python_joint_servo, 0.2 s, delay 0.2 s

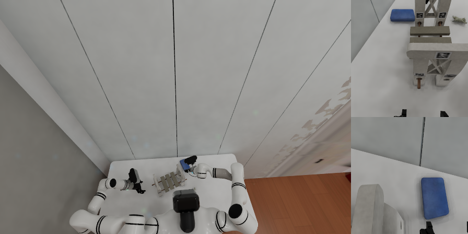R joints 60 91 -151 -87 40 58 67, 423 -88 90, 45 13 -89, 30 -95 1, 61. L joints -11 -59 113 93 -102 -59 65, 297 288 146, 20 -36 -91, -94 -33 -8, 61. Camera -101 45 1355, 66 -3 -75, -8 -100 -2
right.servo_j([1.043, 1.584, -2.627, -1.513, 0.691, 1.007, 1.166])
right.gripper.move(0.061)
left.servo_j([-0.192, -1.024, 1.977, 1.618, -1.783, -1.023, 1.132])
left.gripper.move(0.061)

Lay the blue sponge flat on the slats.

right.servo_j([1.048, 1.600, -2.626, -1.475, 0.689, 0.982, 1.156])
right.gripper.move(0.062)
left.gripper.move(0.062)
